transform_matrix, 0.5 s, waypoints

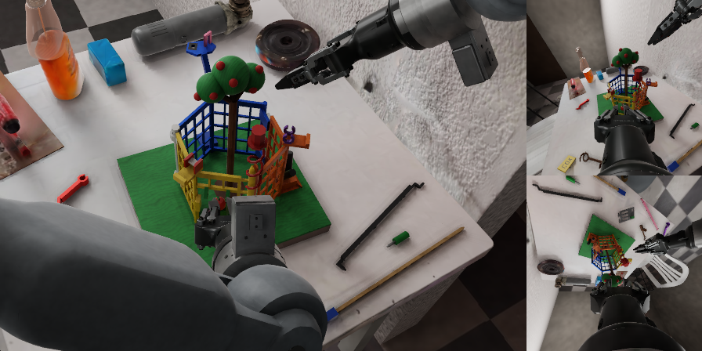R 504 -76 350, 44 49 -75, -54 81 21, 32. L 444 38 209, 80 -15 -59, -25 -97 -8, 17. Camera 66 184 845, 51 -28 -81, -38 -92 8
right matrix: -0.718 -0.543 0.436 0.504 -0.316 0.812 0.491 -0.076 -0.620 0.215 -0.754 0.350; gripper: 0.032
left matrix: 0.552 -0.247 0.796 0.444 -0.209 -0.966 -0.154 0.038 0.807 -0.081 -0.585 0.209; gripper: 0.017

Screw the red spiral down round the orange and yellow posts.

right matrix: -0.904 -0.325 0.278 0.493 -0.250 0.929 0.272 -0.076 -0.347 0.176 -0.921 0.359; gripper: 0.033
left matrix: 0.552 -0.247 0.797 0.444 -0.209 -0.966 -0.155 0.038 0.808 -0.081 -0.584 0.208
